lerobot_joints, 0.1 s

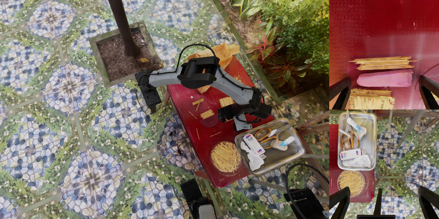R joints -12 78 98 -85 -5 -12, 276 -353 308, 44 0 -90, 1 -100 1, 98. L joints -42 135 108 -64 -1 51, 335 9 16, 0 1 -100, -100 5 0, 97. Camera -49 -45 876, 10 23 -97, 92 -39 0
{"right_j1.pos": -12.0, "right_j2.pos": 77.9, "right_j3.pos": 98.3, "right_j4.pos": -84.8, "right_j5.pos": -5.4, "right_j6.pos": -11.8, "right_grip.pos": 100, "left_j1.pos": -42.2, "left_j2.pos": 134.7, "left_j3.pos": 108.2, "left_j4.pos": -63.9, "left_j5.pos": -0.6, "left_j6.pos": 50.6, "left_grip.pos": 98}

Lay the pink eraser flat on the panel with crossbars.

{"right_j1.pos": -12.0, "right_j2.pos": 77.9, "right_j3.pos": 98.3, "right_j4.pos": -84.8, "right_j5.pos": -5.4, "right_j6.pos": -11.8, "right_grip.pos": 100, "left_j1.pos": -42.4, "left_j2.pos": 134.8, "left_j3.pos": 106.4, "left_j4.pos": -62.0, "left_j5.pos": -0.5, "left_j6.pos": 50.4, "left_grip.pos": 93}
